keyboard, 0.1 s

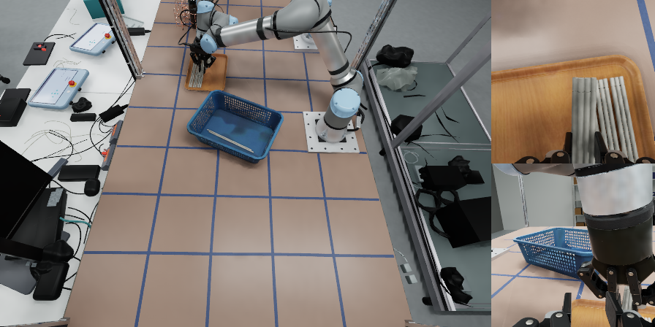R -148 866 1209, 21 14 -97, -98 5 -21, 35. L -195 951 1097, -13 97 -21, -97 -9 21, 23. Camera 1024, 4 87 48, 100 -4 0

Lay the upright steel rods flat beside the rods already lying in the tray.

L> d3 f3 i1 q1 l1 x23
